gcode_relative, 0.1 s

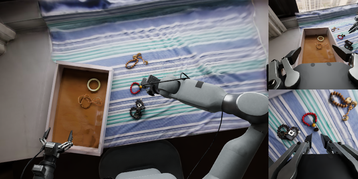R 445 -125 70, 13 20 -97, 84 -54 0, 31. L 298 326 243, 77 -23 -59, -27 -96 1, 100. Camera 337 -35 1328, 8 -1 -100, -15 -99 0

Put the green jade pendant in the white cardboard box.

T1 G91 G1 X-0.3 Y-0.5 Z-0.3 A0.0 B0.0 C0.0 S31.5
